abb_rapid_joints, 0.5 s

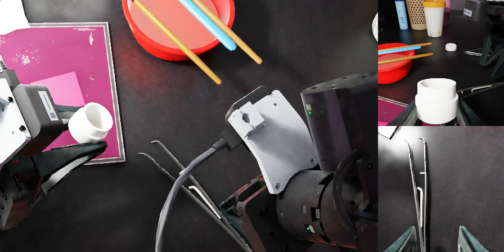R joints 15 61 26 -28 -8 -13, 220 -225 43, 39 25 -89, 52 -86 -2, 38. L joints -45 118 39 70 27 4, 278 -77 83, 30 -94 -15, -95 -31 1, 31. Camera 3 3 713, 39 -25 -89, -15 -97 20
T_ROB_R: MoveAbsJ [15.5,61.0,25.9,-28.2,-8.0,-13.4], vmax, fine, tool0;
T_ROB_R: g_MoveTo 38.2;
T_ROB_L: MoveAbsJ [-45.3,118.5,38.9,69.6,26.5,3.9], vmax, fine, tool0;
T_ROB_L: g_MoveTo 31.0;

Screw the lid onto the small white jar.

T_ROB_R: MoveAbsJ [0.8,75.8,43.2,-42.3,-8.5,-27.5], vmax, fine, tool0;
T_ROB_R: g_MoveTo 44.8;
T_ROB_L: MoveAbsJ [-51.8,118.5,45.4,66.6,24.4,2.1], vmax, fine, tool0;
T_ROB_L: g_MoveTo 19.0;
